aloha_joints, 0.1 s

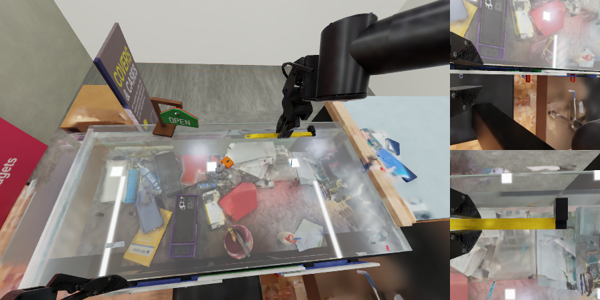R joints 61 -150 -43 -96 127 -42 -43, 485 -233 201, -1 -4 -100, -100 1 1, 15. L joints 128 52 78 -156 15 0 -36, 85 209 224, -1 -58 -81, -100 1 1, 29. Camera 164 26 656, 50 -10 -86, -8 -99 7
[2.227, 0.913, 1.365, -2.721, 0.258, 0.006, -0.632, 0.28, 1.072, -2.612, -0.743, -1.680, 2.223, -0.727, -0.744, 0.15]

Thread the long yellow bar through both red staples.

[2.197, 0.811, 1.454, -2.734, 0.437, -0.019, -0.738, 0.49, 1.065, -2.637, -0.810, -1.691, 2.065, -0.908, -0.664, 0.00]
